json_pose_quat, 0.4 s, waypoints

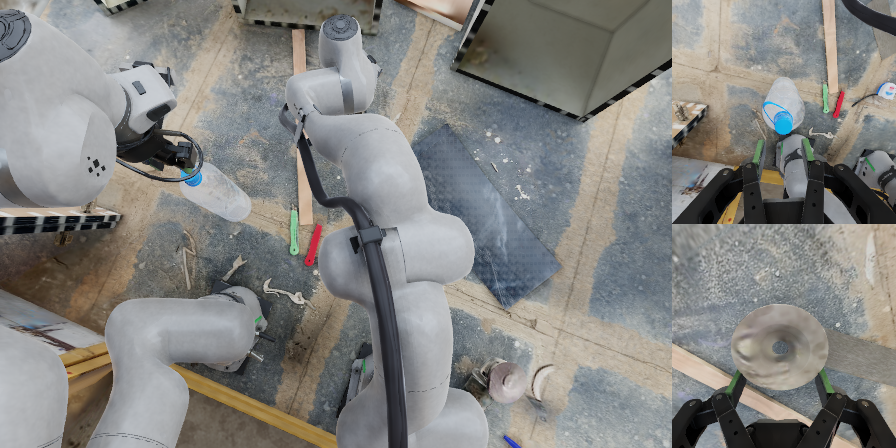R 627 167 54, -1 0 -100, -44 -90 0, 83. L 268 347 384, -1 0 -100, 26 -96 0, 44. Camera 191 -10 999, 14 7 -99, 38 -93 -1
{"right": {"position": [0.627, 0.167, 0.054], "rotation": [0.001, -0.974, 0.227, 0.004], "gripper": 0.083}, "left": {"position": [0.268, 0.347, 0.384], "rotation": [0.001, 0.991, 0.133, -0.004], "gripper": 0.044}}

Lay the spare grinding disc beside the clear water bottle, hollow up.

{"right": {"position": [0.636, 0.178, 0.049], "rotation": [-0.002, -0.974, 0.227, 0.001], "gripper": 0.060}, "left": {"position": [0.267, 0.347, 0.385]}}
